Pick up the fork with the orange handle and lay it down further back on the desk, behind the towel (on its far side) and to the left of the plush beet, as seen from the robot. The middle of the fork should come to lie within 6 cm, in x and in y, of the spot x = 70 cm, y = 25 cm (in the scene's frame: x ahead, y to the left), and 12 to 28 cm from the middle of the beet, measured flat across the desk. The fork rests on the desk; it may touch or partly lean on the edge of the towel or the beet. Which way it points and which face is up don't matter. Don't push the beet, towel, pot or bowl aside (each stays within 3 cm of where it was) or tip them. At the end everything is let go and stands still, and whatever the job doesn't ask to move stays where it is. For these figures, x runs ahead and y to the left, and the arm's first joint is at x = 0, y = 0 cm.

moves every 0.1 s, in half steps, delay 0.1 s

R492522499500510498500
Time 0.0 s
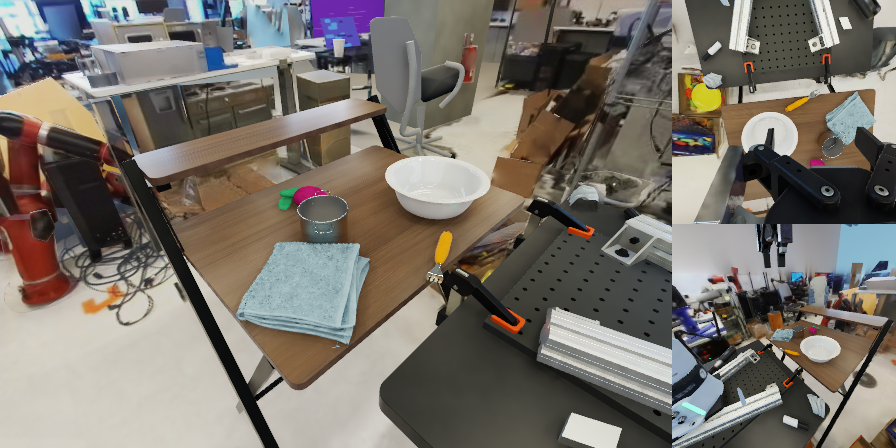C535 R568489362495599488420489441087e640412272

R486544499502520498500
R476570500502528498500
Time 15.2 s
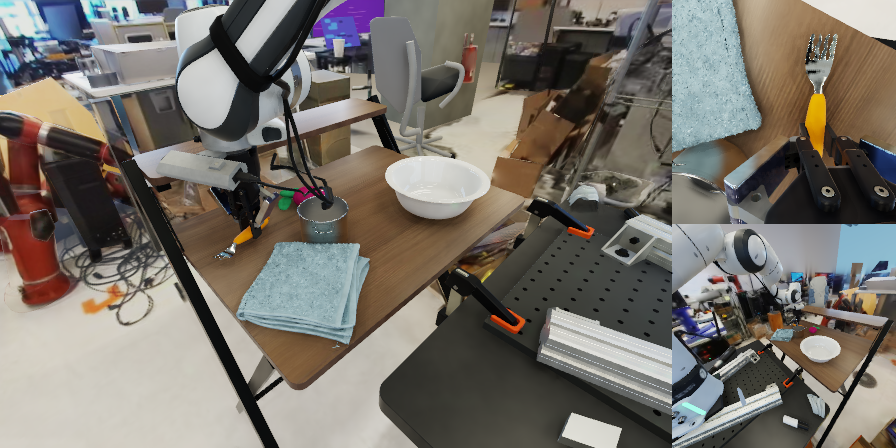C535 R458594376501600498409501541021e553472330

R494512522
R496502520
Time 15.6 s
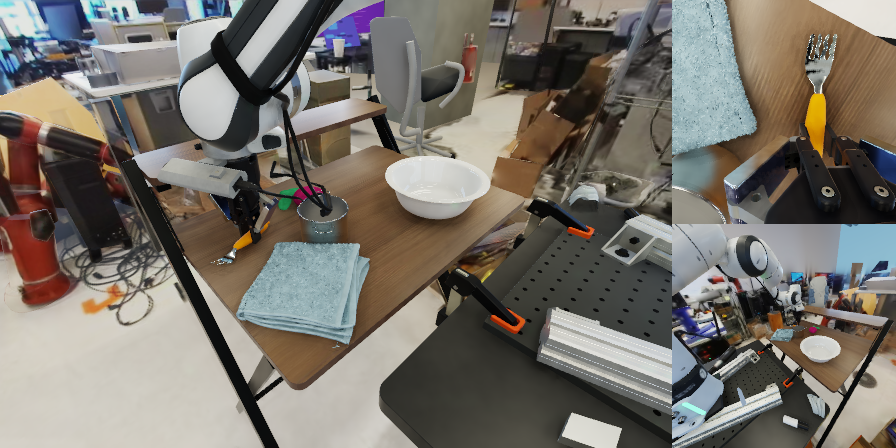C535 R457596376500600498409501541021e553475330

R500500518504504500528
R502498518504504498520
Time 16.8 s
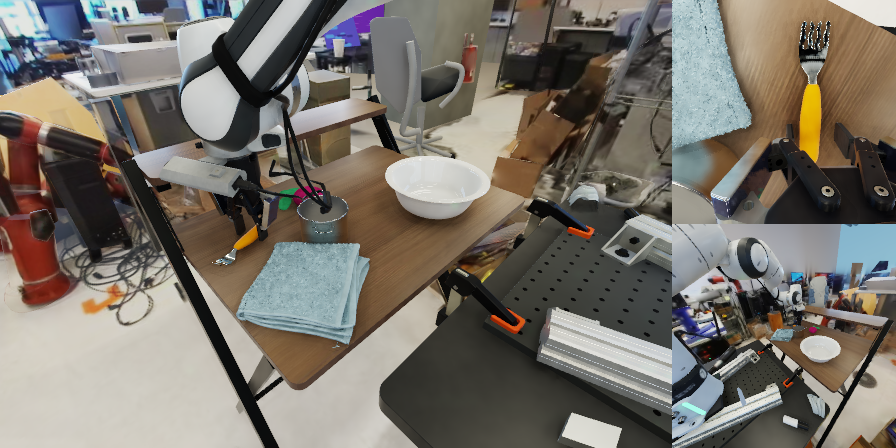C535 R457596379501600500410501543050e552476330

R504426496500500500506
R509390493500498500506
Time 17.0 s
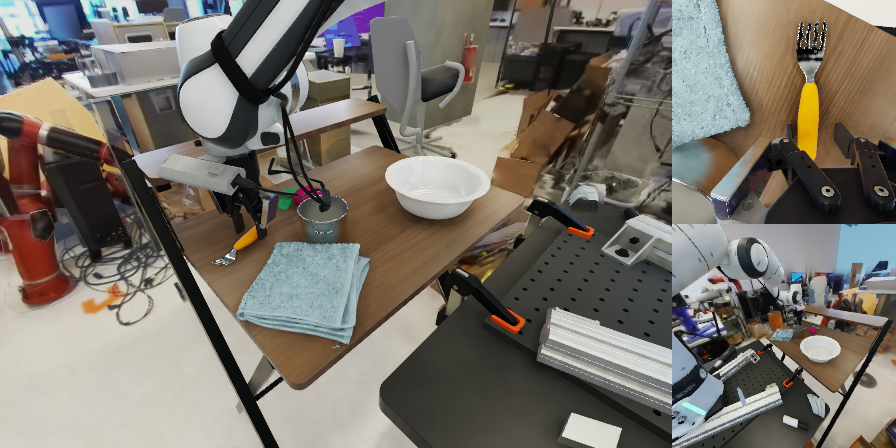C535 R457594379500600501410500543051e553475330

R519360486498498500511
R534344475498498498506
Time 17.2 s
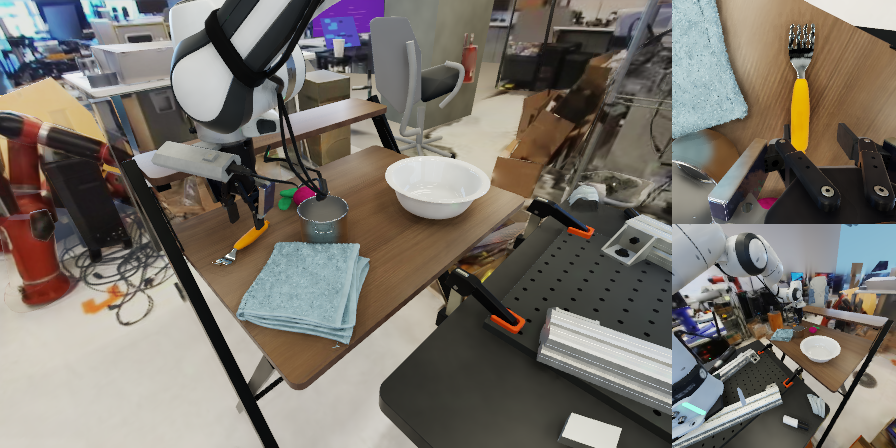C535 R455588380500600501410499543056e553472330

R541384472
R541430470
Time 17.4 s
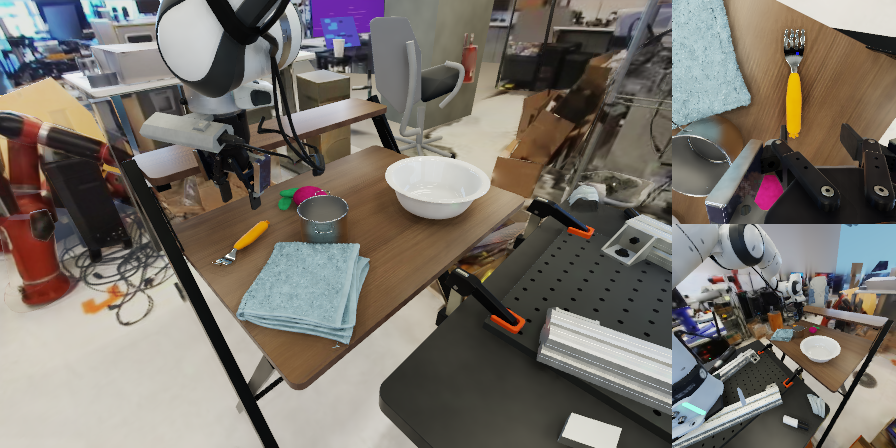C535 R455577381500600502410499543062e555466329

R537472471
R530496475
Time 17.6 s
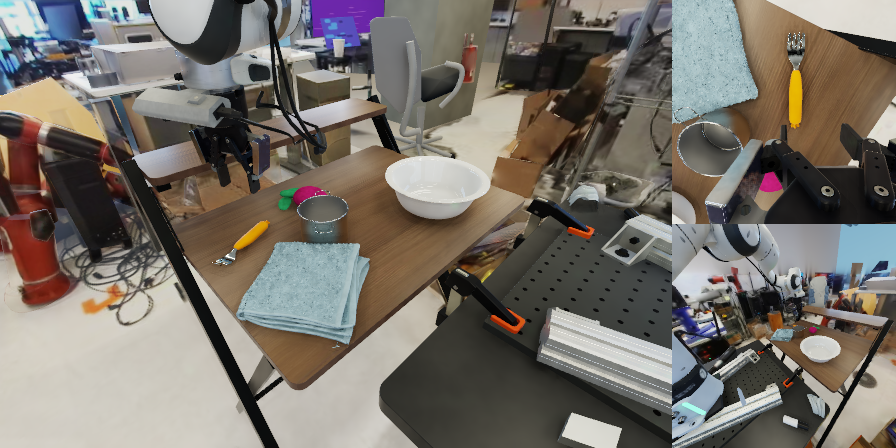C535 R457571380500600502409499542062e556460328

R524502478
R520500482
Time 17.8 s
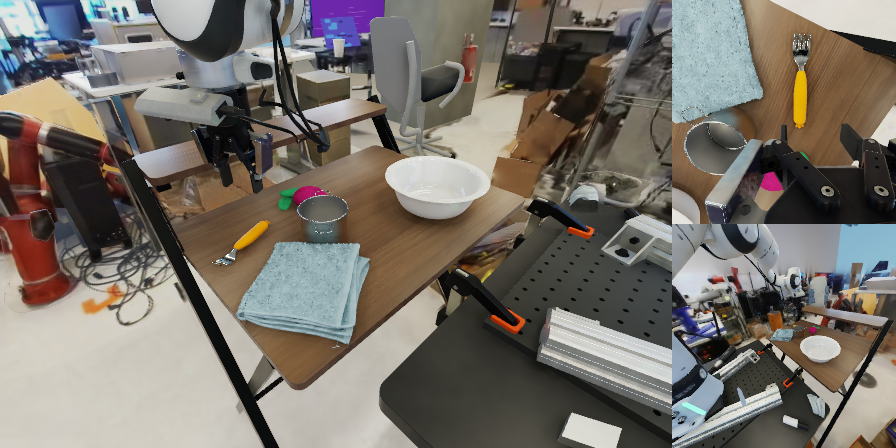C535 R458571379501600502409500542062e557459328

R513502485
R511506487
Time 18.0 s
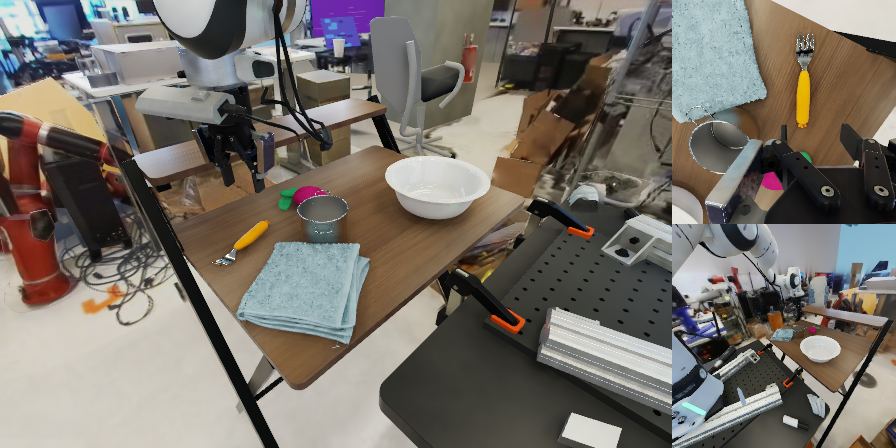C535 R459570378501600502409501542062e557457328

R507508491
R503508494
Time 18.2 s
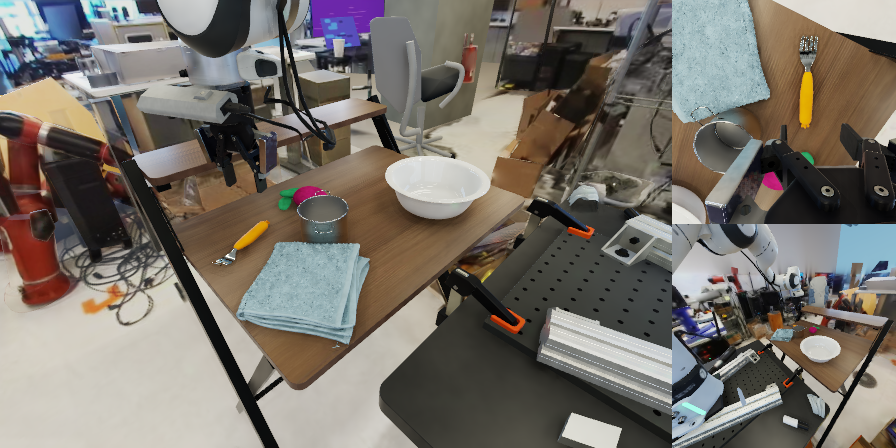C535 R460570377501600501409501542062e558456328

R498506498
R496502500
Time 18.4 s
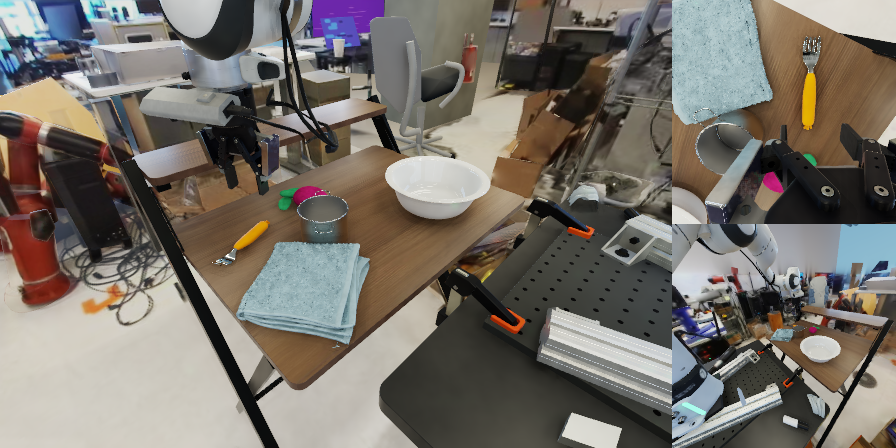C535 R461571377501600501409501542062e558456328

R494500501
R496500502
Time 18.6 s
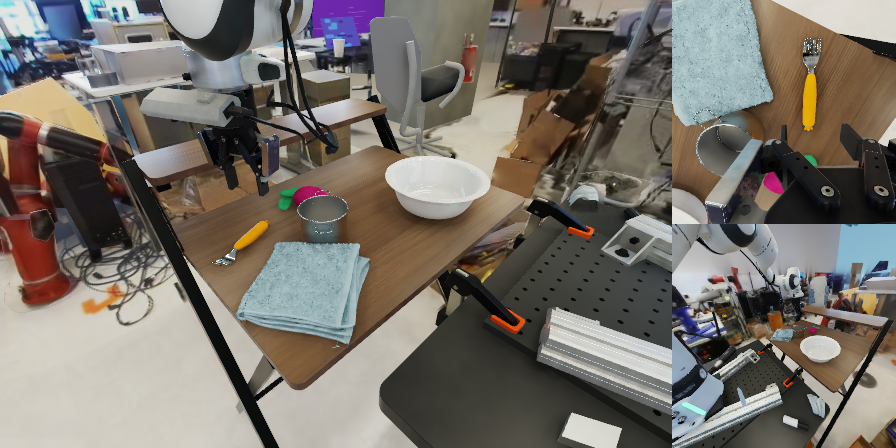C535 R461571377501600500409501543062e558456328

R496500502
R496500502
R496500504
R496500502
R496500502
R496500504
R496500502
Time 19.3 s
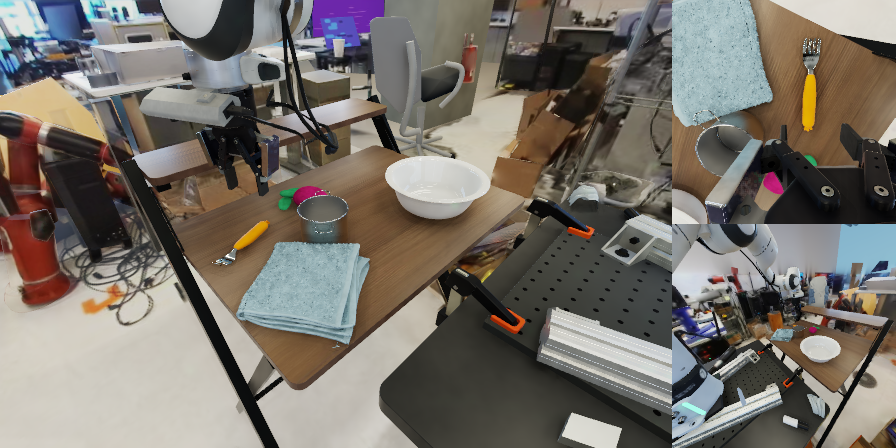C535 R461571377501600500409501542062e558456328

R496502502
hold
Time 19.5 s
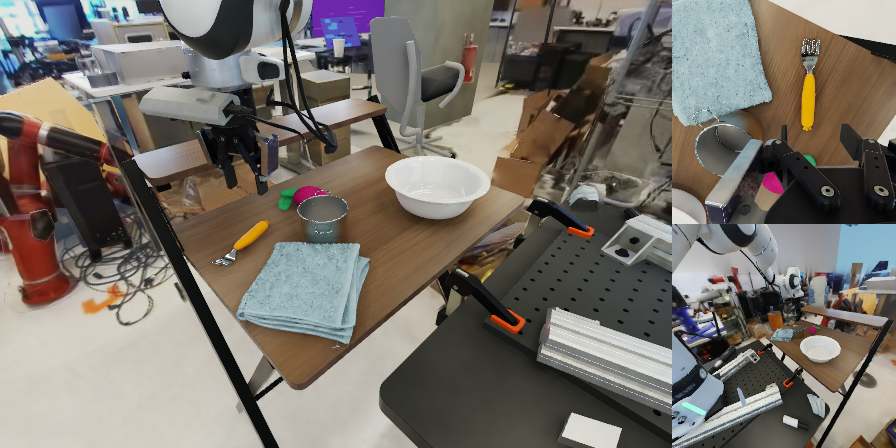C535 R460571377501600500409500542062e558456328

R498504502
R500504500
R500504500
R500504500
R500504500
hold
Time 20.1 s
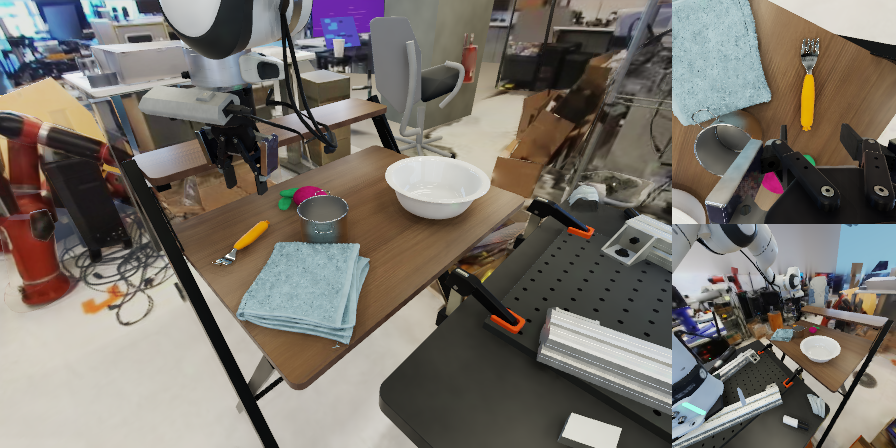C535 R460571377501600500409500542062e558456328

hold
hold
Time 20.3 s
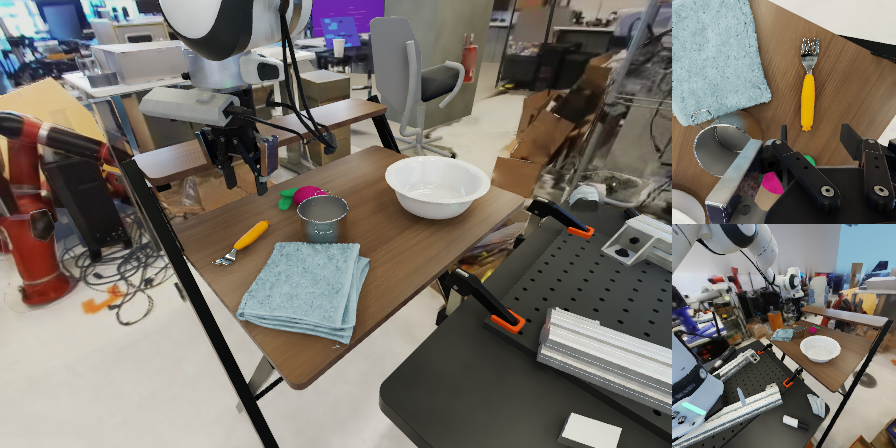C535 R460571377501600500409500542062e558456328

hold
hold
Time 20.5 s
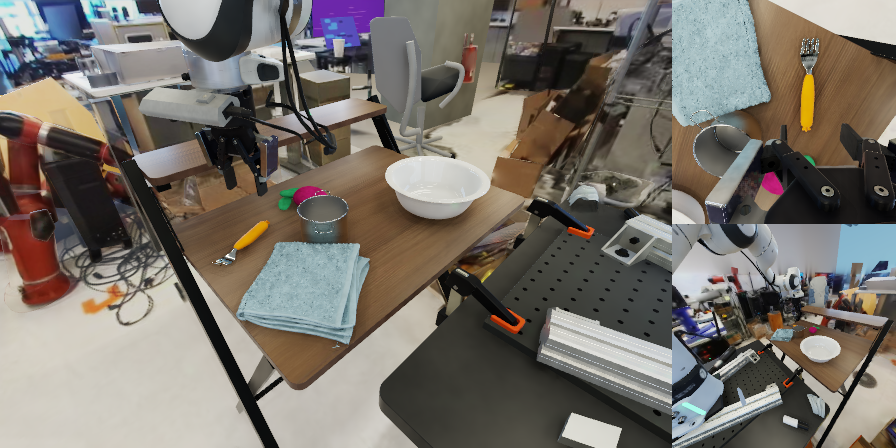C535 R460571377500600500409500542062e558456328

hold
hold
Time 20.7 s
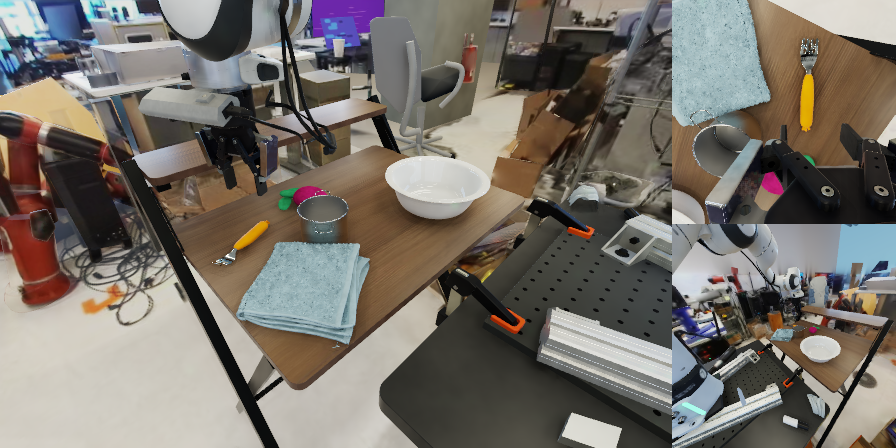C535 R460571377500600500409500542062e558456328

done
